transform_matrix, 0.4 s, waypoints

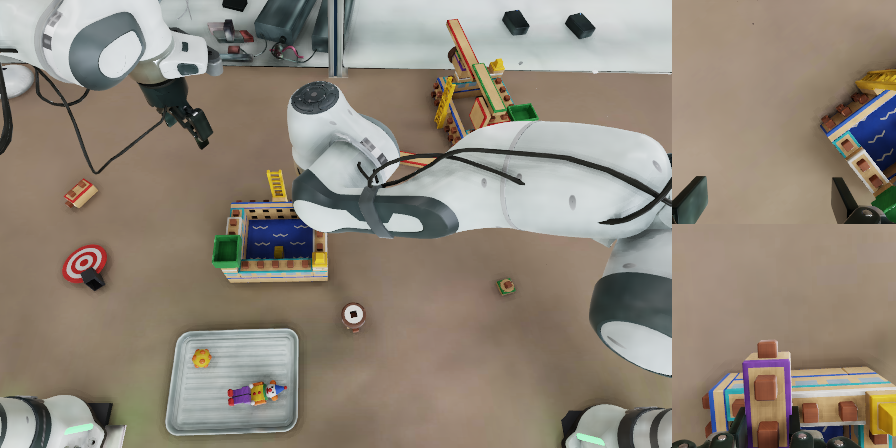R 435 29 120, 0 -2 -100, -100 -1 0, 32. L 542 300 243, -1 -1 -100, -59 -81 1, 88. Camera 11 -1 904, 45 0 -89, 2 -100 1
right matrix: 0.014 -1.000 0.003 0.435 -1.000 -0.014 -0.015 0.029 0.015 -0.003 -1.000 0.120; gripper: 0.032
left matrix: 0.807 -0.591 -0.006 0.542 -0.591 -0.807 -0.006 0.300 -0.001 0.008 -1.000 0.243; gripper: 0.088

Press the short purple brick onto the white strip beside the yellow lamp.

right matrix: 0.016 -1.000 0.013 0.435 -1.000 -0.016 -0.003 0.035 0.004 -0.013 -1.000 0.113; gripper: 0.000
left matrix: 0.808 -0.589 -0.005 0.542 -0.589 -0.808 -0.006 0.300 -0.001 0.008 -1.000 0.243
